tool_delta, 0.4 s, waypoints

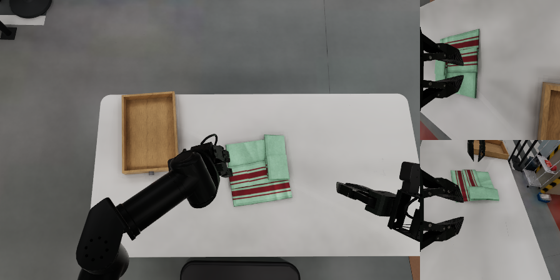R 407 931 102, -37 82 43, 91 42 -2, 36. L 66 1021 181, 37 93 6, -16 1 99, 24. Camera 1099, 0 97 26, 100 0 0

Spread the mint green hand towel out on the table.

R500499500500500500499 L508501548500500500508
